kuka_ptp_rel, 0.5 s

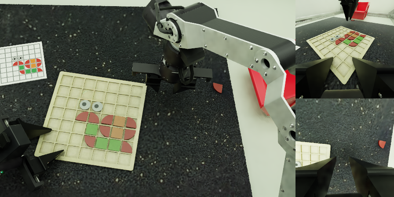R joints 27 117 84 -53 1 32, 349 -122 47, 3 0 -100, -9 -100 0, 35. L joints -14 99 9 47 33 31, 238 131 14, 44 -68 -58, -85 -52 -4, 53. Camera 9 3 691, 44 -11 -89, -5 -99 10

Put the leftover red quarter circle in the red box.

R: PTP_REL {A1 -9.05, A2 -1.89, A3 -3.50, A4 0.78, A5 -0.65, A6 -10.79}
R: GRIP(35.1)
L: GRIP(52.0)
